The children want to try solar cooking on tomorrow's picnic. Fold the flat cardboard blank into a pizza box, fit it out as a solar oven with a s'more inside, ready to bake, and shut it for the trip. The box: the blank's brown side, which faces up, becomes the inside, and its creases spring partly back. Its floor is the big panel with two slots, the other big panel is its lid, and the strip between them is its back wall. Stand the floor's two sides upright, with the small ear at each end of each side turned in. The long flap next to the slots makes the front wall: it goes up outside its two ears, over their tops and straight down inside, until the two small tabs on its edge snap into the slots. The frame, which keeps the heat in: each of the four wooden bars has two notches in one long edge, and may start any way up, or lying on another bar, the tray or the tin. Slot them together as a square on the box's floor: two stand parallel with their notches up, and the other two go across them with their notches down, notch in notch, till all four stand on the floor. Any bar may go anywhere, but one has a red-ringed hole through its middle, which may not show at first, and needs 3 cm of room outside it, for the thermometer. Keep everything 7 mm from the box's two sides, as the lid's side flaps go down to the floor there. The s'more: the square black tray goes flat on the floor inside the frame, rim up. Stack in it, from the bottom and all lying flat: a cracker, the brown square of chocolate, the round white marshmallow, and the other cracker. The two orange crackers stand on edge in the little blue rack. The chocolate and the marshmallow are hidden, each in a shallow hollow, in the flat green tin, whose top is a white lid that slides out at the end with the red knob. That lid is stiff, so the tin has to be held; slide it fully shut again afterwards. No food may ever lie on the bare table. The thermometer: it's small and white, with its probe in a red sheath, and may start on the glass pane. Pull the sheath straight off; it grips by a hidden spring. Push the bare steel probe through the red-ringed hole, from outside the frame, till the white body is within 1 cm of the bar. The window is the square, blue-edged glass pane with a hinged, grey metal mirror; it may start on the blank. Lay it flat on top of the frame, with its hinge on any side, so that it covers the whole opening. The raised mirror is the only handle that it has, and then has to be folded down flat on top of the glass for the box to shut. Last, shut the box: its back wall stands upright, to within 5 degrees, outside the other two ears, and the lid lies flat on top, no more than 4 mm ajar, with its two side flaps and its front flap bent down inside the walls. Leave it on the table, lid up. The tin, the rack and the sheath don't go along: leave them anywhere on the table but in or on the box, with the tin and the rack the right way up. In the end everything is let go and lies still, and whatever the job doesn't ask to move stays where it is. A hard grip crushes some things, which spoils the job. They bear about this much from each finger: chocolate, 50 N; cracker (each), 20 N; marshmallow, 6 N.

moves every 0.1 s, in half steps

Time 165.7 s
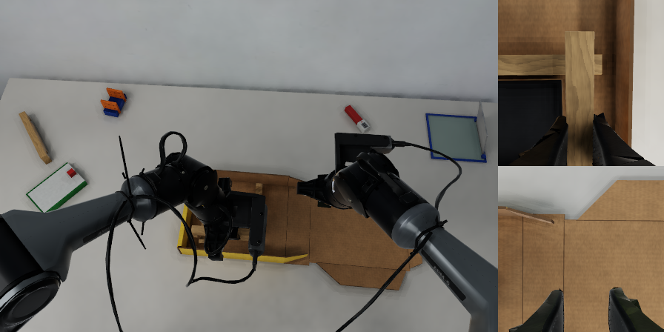C563 R535675326500594533600502493026 L493689313525597497492499400014

L502514500
L500510500
L500504500
hold
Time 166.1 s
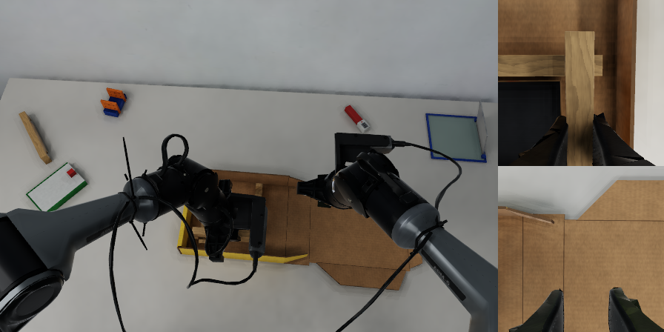C563 R535675326500594533600502493026 L493691313525597497492499400014

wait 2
L500502502
L500504502
L500504502
L500506502
L500506502
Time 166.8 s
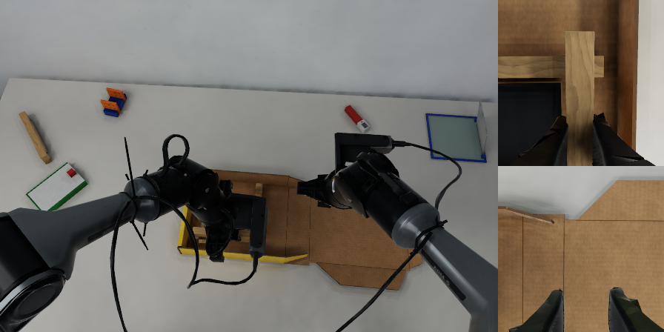C563 R535675326500594533600502493026 L493691313526597497491499400014

L500508502
L500508502
L498506500
L498506500
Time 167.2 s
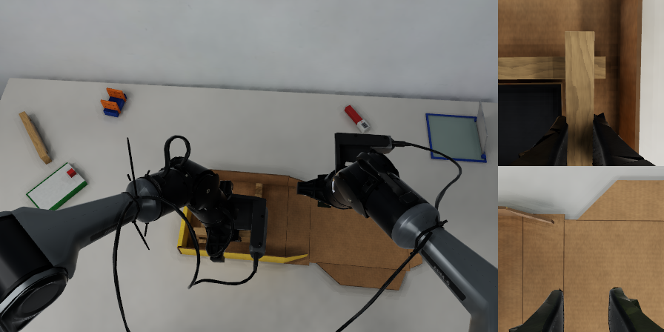C563 R535675326500594533600502493026 L493693313525597497491499400014

L498508500
L500508502
L500508500
L498508500
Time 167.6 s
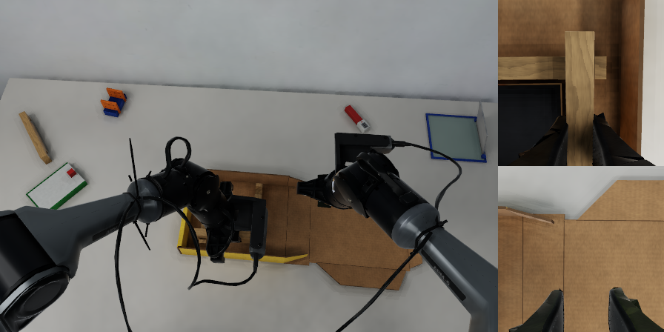C563 R535675326500594533600502493026 L493694313526597497491499400014

L498508500
L498506500
L500504502
hold
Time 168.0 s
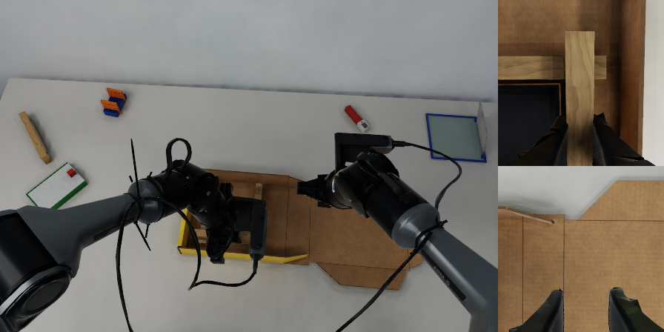C563 R535675326500594533600502493026 L493695313525597497491499400014

hold
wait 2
L498500502
L496500502
L494500502
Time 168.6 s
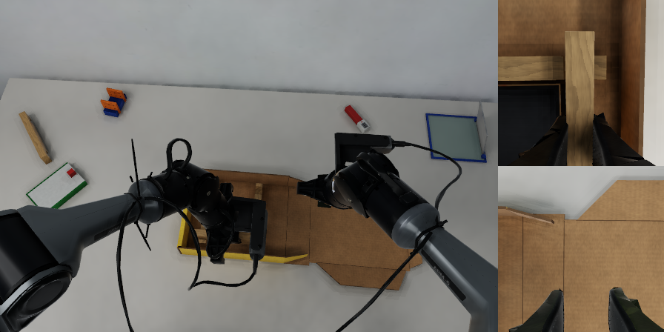C563 R535675326500594533600502493026 L493695313526597497491499400014

L492500503
L492500501
L492498501
L494498500
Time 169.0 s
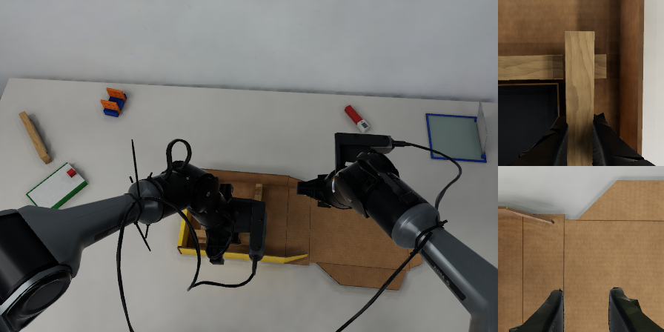C563 R535675326500594533600502493026 L493695313525597497491499400014

L494498502
L496496502
L496496502
L496498500
L496498500
hold
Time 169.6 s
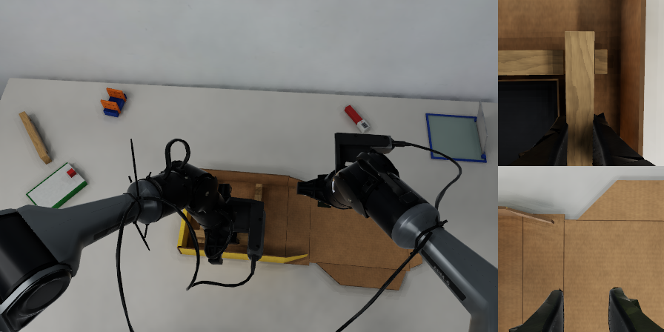C563 R535675326500594533600502493026 L492695313525597497491499400014

L500496500
hold
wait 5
L498502498
L498504498
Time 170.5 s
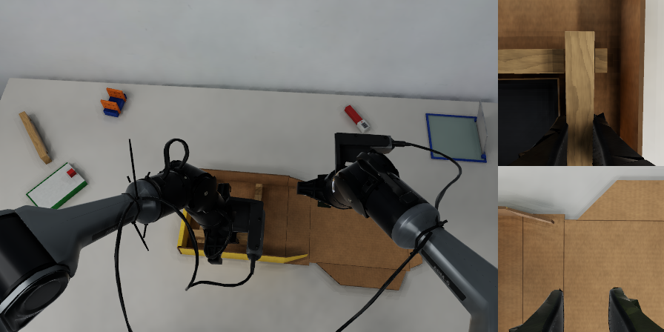C563 R535675326500594533600502493026 L492695313525597497491499400014

L498506500
L500506502
L502506502
L500506502
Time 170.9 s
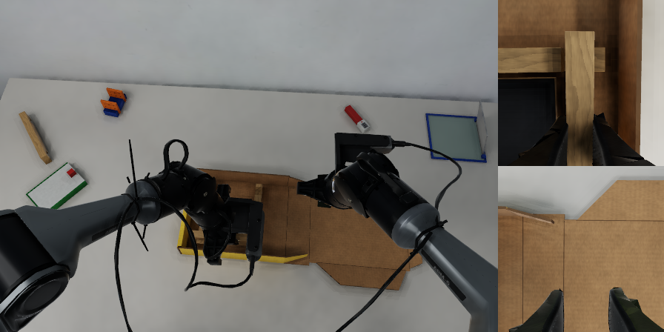C563 R535675326500594533600502493026 L492695312525597497491499400014

L500508502
L500512502
L500514502
L500512502
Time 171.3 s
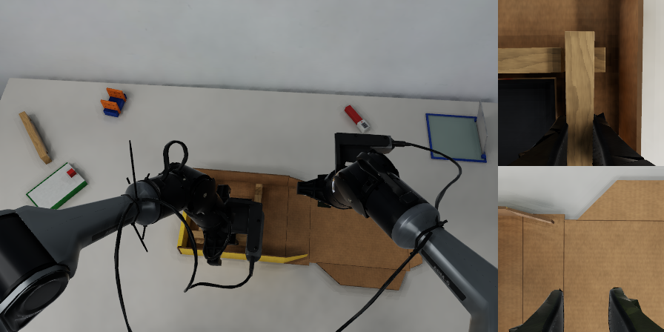C563 R535675326500594533600502493026 L492696312526597497491499400014

L500512502
L500510502
L500510502
L500510502
L500510502
L500508502
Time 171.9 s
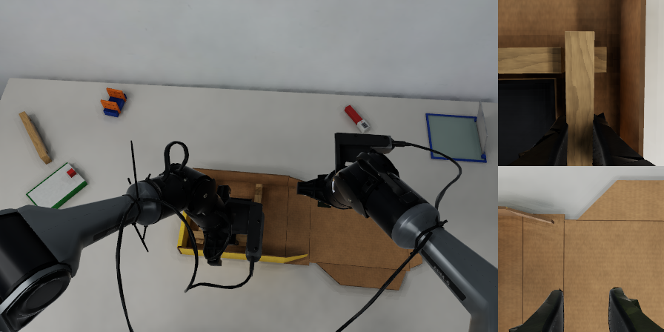C563 R535675326500594533600502493026 L492697313526597497491499400014

L500506502
hold
hold
hold
L500504500503500510490
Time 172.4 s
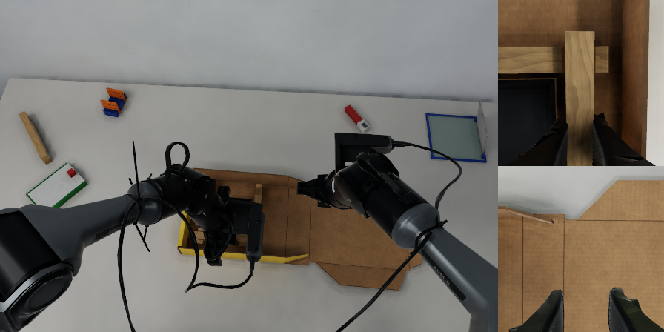C563 R535675326500594533600502493026 L492697313525597497491499400014

L500510500503498520490
L500514500501498518490
L500516500501500512490
L498512498
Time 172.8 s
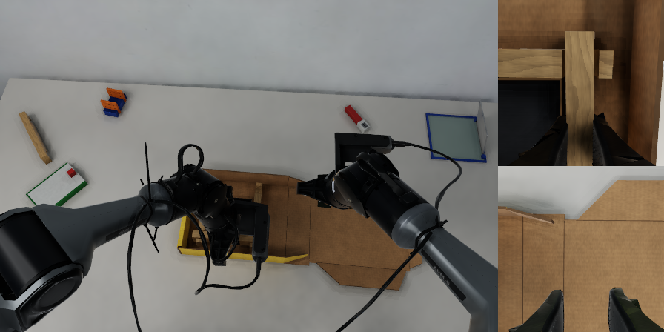C563 R535675326500594533600502493026 L492699313519598499493500400014

L498510498
L498510496
L498510496
L496510496
L498508496
L498508496
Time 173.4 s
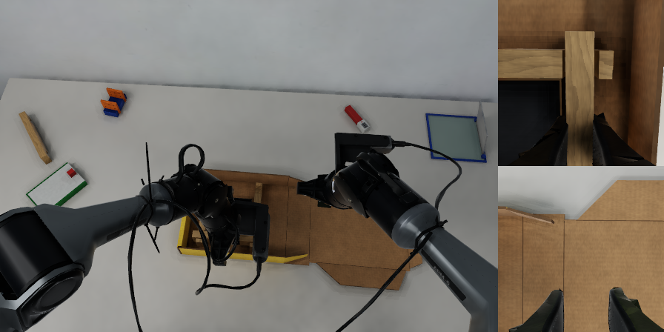C563 R535675326500594533600502493026 L492699313519598499493500400014

L496508496
L498508496
L498506496
R528492492 L496506496498500502514
R555486482502498500500 L498506496498500502513
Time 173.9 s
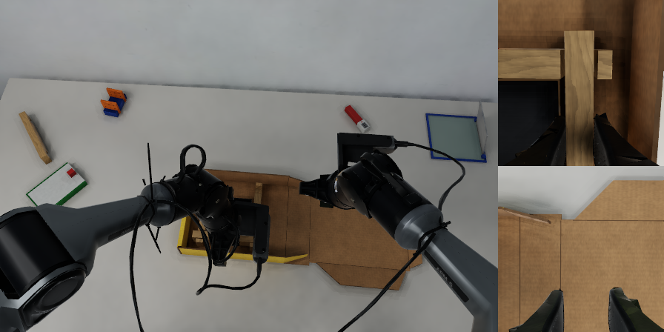C563 R536674326501594533600502493026 L492699313518598499492500400016

R575480475504496500500 L498506498500500502510
R553486480
R524492492 L500464500
R504498500 L500434500
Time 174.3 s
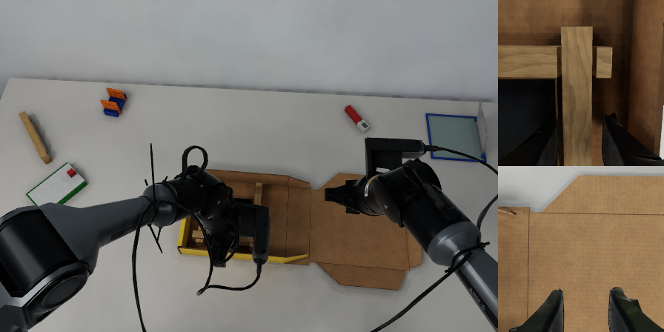C563 R546672322500594534600502494026 L491700313516599498492499400026

L502440500
L493436522502488498500
L483436541502476498500
L485446539502478498500
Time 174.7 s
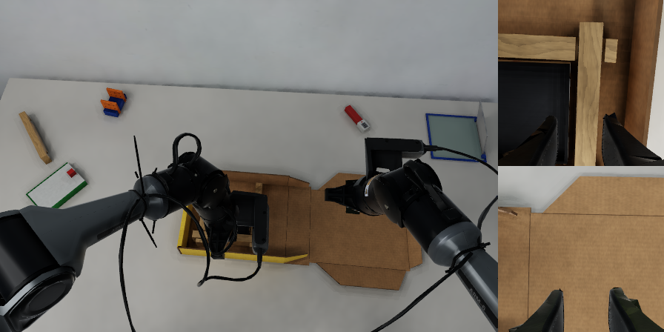C563 R546672323500594534600502495026 L490692316516599499498499400026

L473460554504470498500
L464474566504462498500
L473480552504470498500
L466482558504466498506
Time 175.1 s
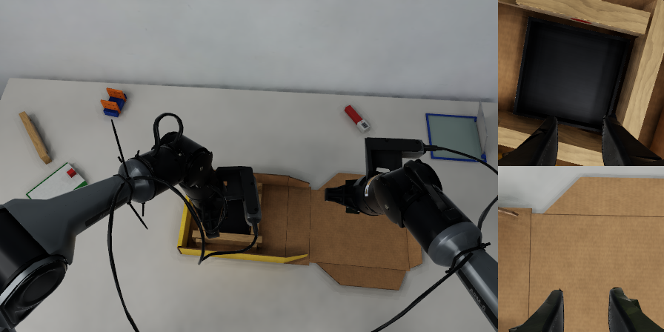C563 R546672323500594534600502495026 L485689324516599503514501401026

L460484563504462498506
L469486550504470498500
L462488555504466498500
L456490561504462498500
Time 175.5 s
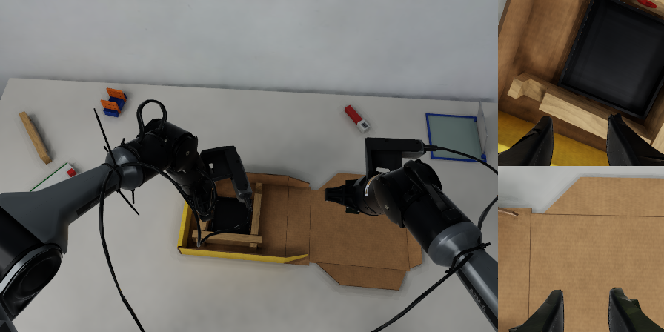C563 R546672323500594534600502495026 L478688333515599507534502406032

L465490550502468498500
L457488553504466498505
L450488557504462498505
L461488549504468498500
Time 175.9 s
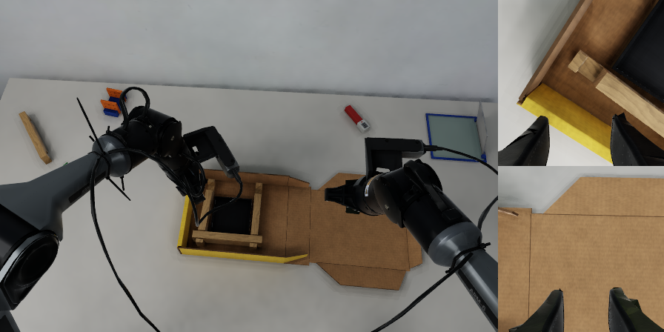C563 R546672323500594534600502495026 L470688340513599511551502414036

L453488551504466498500
L446488556504462498500
L455488545504468498500
L447488548504466498505
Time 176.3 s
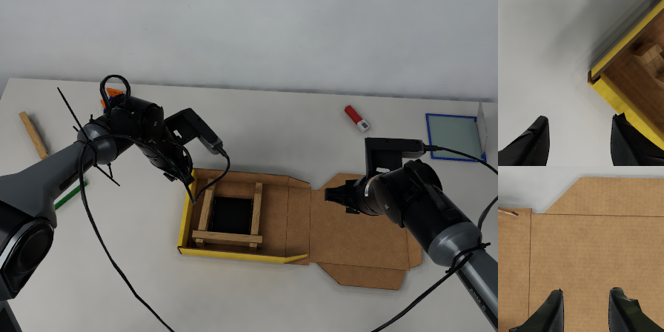C563 R546672323500594534600502495026 L462687348511598514566503425037

L441488550506462500505
L453488543504470500500
L445488546506466498500
L435486548506462498500
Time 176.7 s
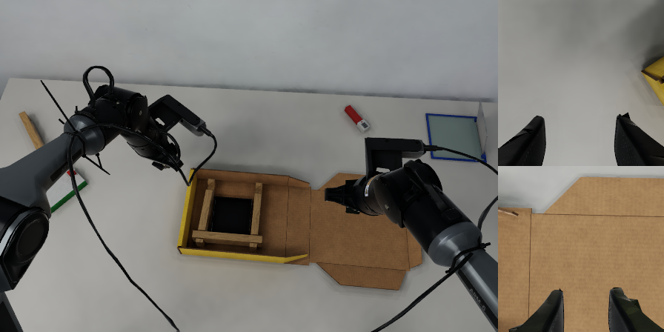C563 R546672323500594534600502495026 L453687354508598517579504439041

L446488540506468498500
L441486542506466498505
L433486545506462498505
L446486538506468498500
